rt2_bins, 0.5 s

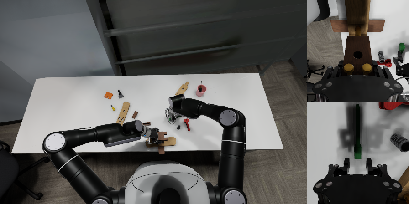R 462 -83 50, -2 6 -100, -96 -28 0, 30. L 306 5 150, 0 -50 -86, 100 1 -1, 48. Camera 59 29 1159, 43 0 -90, -5 -100 -2

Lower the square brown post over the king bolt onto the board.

0 128 128 128 128 128 128 142 126 128 120 128 128 128 235
